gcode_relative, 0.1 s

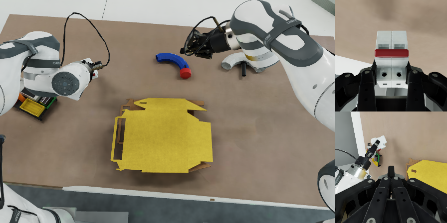R 578 -24 259, 9 81 -58, -6 -57 -82, 0. L 592 348 97, 66 14 -74, -36 92 -15, 39. Camera 8 1 965, 43 2 -90, 7 -100 2

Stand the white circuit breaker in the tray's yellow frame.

T2 G91 G1 X1.5 Y-5.2 Z3.5 A-2.2 B-2.4 C2.5 S0.0
